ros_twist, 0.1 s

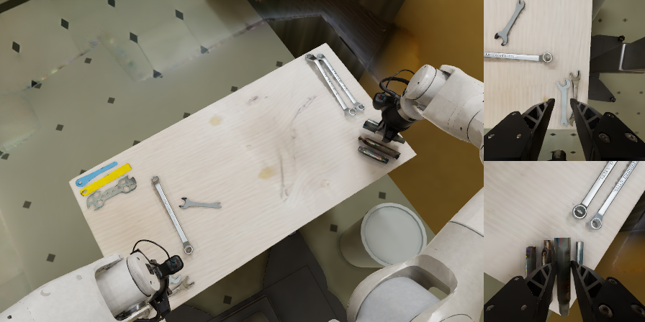R 304 -592 45, 13 7 -99, 51 -86 1, 22. L 266 112 86, 0 -7 -100, -100 0 0, 27. Camera 158 -44 972, 28 -17 -95, -53 -85 0

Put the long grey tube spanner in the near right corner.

right_twist: {linear: {x: 0.005, y: -0.001, z: -0.059}, angular: {x: -0.01, y: 0.00, z: 0.03}}
right_gripper: {position: 0.000}
left_twist: {linear: {x: 0.000, y: 0.000, z: 0.000}, angular: {x: 0.00, y: 0.00, z: 0.00}}
left_gripper: {position: 0.027}
